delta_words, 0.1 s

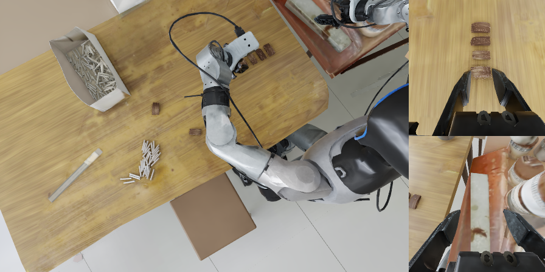R 343 684 470, -44 74 51, 74 -1 67, 76. L 103 725 329, 54 78 30, 49 -1 -87, 34. Camera 742, -1 99 15, 100 1 0

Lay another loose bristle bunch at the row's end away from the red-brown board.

R right 0 tipaway 0 open 1 L left 3 down 11 near 2 tipnear 1 tipleft 1 close 4
